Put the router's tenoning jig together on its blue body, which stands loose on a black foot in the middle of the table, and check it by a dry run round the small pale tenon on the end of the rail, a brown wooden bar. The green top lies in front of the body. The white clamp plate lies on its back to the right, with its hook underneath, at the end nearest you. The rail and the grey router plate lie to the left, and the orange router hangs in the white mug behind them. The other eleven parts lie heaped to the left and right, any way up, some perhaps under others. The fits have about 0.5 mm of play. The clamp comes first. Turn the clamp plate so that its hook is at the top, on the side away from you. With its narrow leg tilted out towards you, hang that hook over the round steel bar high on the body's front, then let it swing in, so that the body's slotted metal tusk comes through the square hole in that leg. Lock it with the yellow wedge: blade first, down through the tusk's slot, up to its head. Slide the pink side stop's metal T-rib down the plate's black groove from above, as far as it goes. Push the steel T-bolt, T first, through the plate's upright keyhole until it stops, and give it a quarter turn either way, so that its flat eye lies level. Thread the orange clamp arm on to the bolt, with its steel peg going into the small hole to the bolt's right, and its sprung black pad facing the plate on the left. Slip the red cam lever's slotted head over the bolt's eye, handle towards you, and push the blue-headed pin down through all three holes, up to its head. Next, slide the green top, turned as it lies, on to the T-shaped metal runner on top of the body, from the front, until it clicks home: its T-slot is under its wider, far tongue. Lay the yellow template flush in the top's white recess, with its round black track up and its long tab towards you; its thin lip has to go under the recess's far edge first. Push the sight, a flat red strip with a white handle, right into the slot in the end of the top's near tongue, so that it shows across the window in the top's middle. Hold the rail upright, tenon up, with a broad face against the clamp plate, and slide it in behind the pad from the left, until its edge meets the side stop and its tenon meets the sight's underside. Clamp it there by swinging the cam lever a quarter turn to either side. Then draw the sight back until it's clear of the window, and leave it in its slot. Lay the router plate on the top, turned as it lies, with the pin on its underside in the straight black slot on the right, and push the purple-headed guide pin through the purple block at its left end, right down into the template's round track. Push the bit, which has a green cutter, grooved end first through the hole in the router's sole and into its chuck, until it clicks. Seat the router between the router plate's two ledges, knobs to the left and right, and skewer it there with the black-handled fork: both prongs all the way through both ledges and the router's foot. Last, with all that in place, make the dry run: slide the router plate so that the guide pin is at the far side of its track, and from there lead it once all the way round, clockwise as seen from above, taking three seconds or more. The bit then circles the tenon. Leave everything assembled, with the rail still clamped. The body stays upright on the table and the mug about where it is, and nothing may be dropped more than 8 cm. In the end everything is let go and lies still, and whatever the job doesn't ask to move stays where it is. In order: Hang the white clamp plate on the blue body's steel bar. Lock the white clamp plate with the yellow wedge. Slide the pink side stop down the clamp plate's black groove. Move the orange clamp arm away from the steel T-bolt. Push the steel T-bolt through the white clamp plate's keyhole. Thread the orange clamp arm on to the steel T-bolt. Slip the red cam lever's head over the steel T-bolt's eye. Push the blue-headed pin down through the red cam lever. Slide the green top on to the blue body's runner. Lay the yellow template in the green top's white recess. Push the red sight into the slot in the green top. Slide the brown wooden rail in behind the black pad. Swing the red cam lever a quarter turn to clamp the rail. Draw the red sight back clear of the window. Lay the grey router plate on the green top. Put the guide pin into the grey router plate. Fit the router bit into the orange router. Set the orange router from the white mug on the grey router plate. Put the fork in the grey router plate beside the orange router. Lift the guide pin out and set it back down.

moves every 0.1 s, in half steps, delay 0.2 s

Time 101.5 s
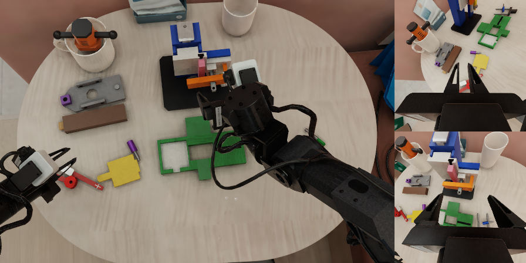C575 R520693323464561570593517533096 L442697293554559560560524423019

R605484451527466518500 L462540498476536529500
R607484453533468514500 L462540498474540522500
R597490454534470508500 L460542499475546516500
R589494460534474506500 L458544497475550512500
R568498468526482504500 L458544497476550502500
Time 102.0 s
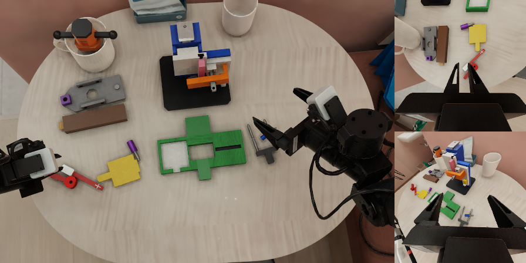C575 R543686313433535565573515567096 L433708291553581527520518404019

R554506477518488501500 L460542497476550494500
R533506482512490501500 L464538500481544491500
R525508488508494501500 L470532500485540489500
R511508493 L478524499489528489500
R504510496 L484518501491518489500
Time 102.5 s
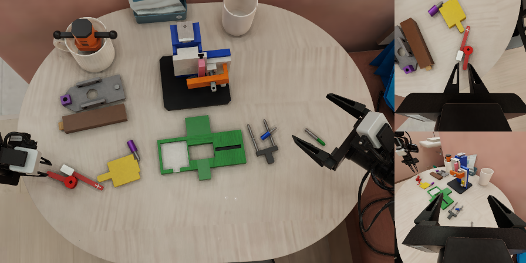C575 R555684308424520561563501578096 L424717289559580488476503403019

R498508494 L488510499494512494500
R498506494 L492508499496510496500
R498506496 L494504500498506498500
R498506496 L496504500498504498500
R498504496
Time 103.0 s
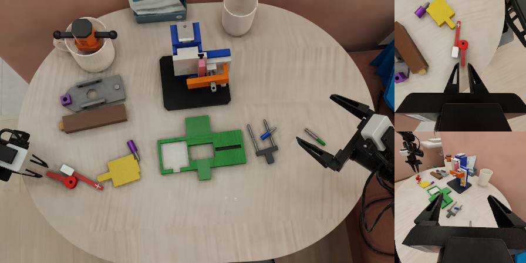C575 R556685308424520562563501578096 L422720289562575477466500406019

R498504498
hold
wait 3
L510512499502500500500
L520524497504498500500
L524526494
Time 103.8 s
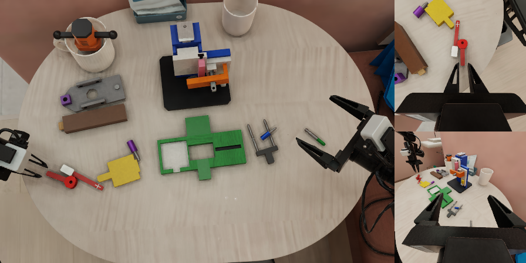C575 R556685308424520561563501578096 L422721289562575477464501407019

L527520492
L518512493
L514508495
L510504499
L510502501
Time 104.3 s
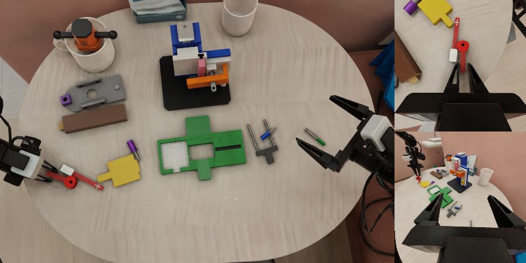C575 R556685308424520561563501578096 L425726287562576478465501406019

L508500503
L506498502
L504498502500500498480
L504498502500500498480
L504498500500500500490
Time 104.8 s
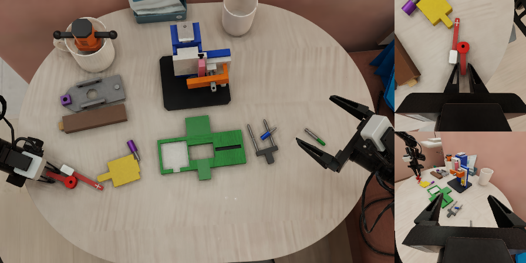C575 R556685308424520561563501578096 L426727287562575477465501406010

L502498500500500500490
L502500500500500500490
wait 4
L496486494
L495474488
L499462486496498504490
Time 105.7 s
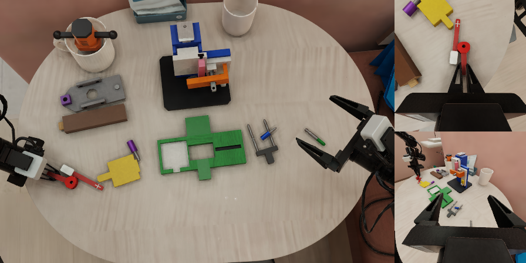C575 R556685308424520561563501578096 L427726287562575478465501406010

L505458486493498508490
L528466500486492525490
L551474511479486541490
L575478521485484547490
L581480523489480551490
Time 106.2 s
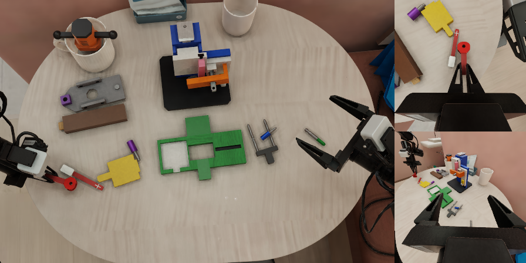C575 R556685308424520561563501578096 L431718285551582473475484404010

L583480523497474550490
L585482524503470550490
L585480524509466547490
L589480526515464543490
L588480528523458540490
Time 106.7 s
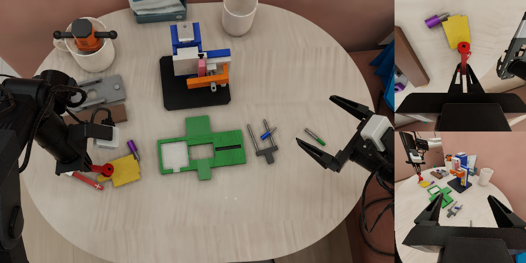C575 R556685308424520561563501578096 L451714291516596478516475404010

L590482528530456534490
L590484526536456526490
L589482524539454521490
L587482522541454511490
L587484524544454505490
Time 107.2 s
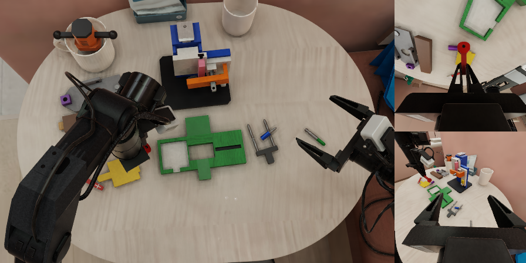C575 R556685308424520561563501578096 L472709297491599506561510422010

L583486523544454497491
L585486524547454491490
L579486521545454483490
L579486519544458477490
L573488519542460473490
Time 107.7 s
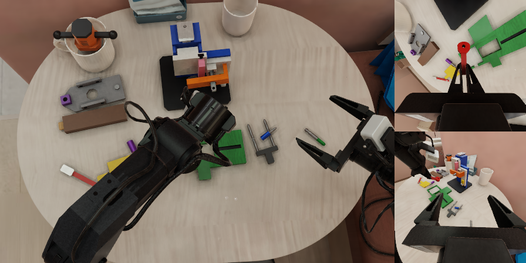C575 R556685308424520561563501578096 L493704303486591540590529467010

L571492517540462471490
L559496512532468472490
L551496511526474474490
L531496518519482481490
L519496523513490487491
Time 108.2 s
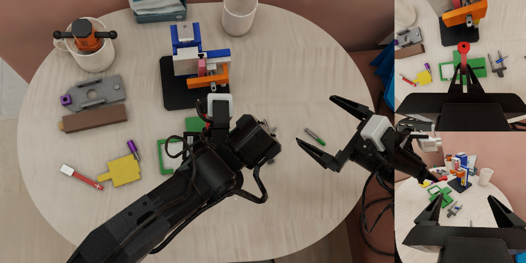C575 R556685308424520561563501578096 L509700307491577563600506507010

L507500522506494494490
L499502522
L495502518
L493502514
L495502510
